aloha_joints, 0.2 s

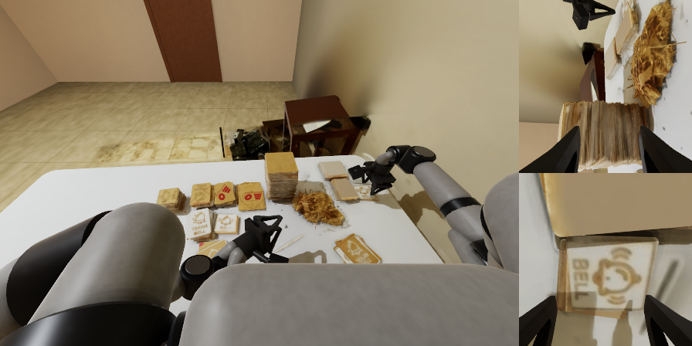R joints -12 41 -2 -91 -47 -6 -91, 524 -369 44, -2 0 -100, 99 10 -2, 60. L joints 13 76 -52 -144 -63 9 13, 315 9 136, 63 -75 -20, -31 0 -95, 39. Torso joints 609. Base. Camera 66 59 603, 69 0 -72, 0 -100 0
[0.225, 1.318, -0.903, -2.520, -1.101, 0.157, 0.221, 0.44, -0.201, 0.723, -0.040, -1.590, -0.825, -0.109, -1.580, 0.66, 0.609, 0.000, 0.000, 0.000]

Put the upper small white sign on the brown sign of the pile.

[0.225, 1.318, -0.903, -2.520, -1.101, 0.157, 0.221, 0.45, -0.241, 0.742, -0.100, -1.541, -0.797, -0.098, -1.537, 0.67, 0.609, 0.000, 0.000, 0.001]
